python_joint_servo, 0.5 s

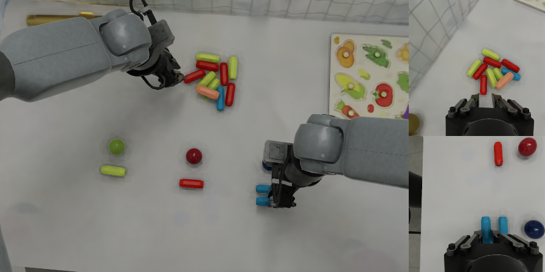R joints 39 53 -117 107 65 -29 -25, 296 -138 43, -22 18 -96, 97 0 -22, 18. L joints -35 -66 107 -78 -91 28 11, 548 74 81, 18 -32 -93, -86 -52 1, 27. Camera 118 -16 1331, 23 2 -97, 9 -100 0
right.servo_j([0.684, 0.928, -2.036, 1.863, 1.134, -0.501, -0.443])
right.gripper.move(0.018)
left.servo_j([-0.605, -1.146, 1.860, -1.364, -1.585, 0.482, 0.189])
left.gripper.move(0.027)

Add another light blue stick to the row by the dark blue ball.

right.servo_j([0.667, 0.938, -2.039, 1.846, 1.129, -0.488, -0.441])
right.gripper.move(0.000)
left.servo_j([-0.581, -1.186, 1.877, -1.308, -1.590, 0.462, 0.204])
